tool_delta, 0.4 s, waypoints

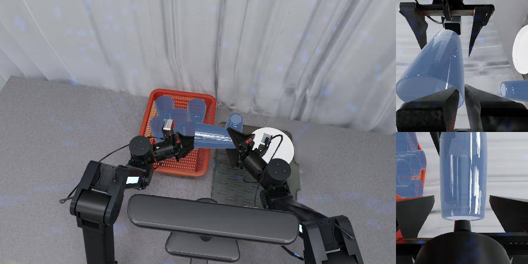R 109 759 413, -62 1 78, 1 -100 1, 82. L 22 791 423, 95 -4 32, 4 100 0, 6. Camera 1048, 2 87 50, 100 -2 0

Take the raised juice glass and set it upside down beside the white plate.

R500502500499500500502 L500499500500499500494
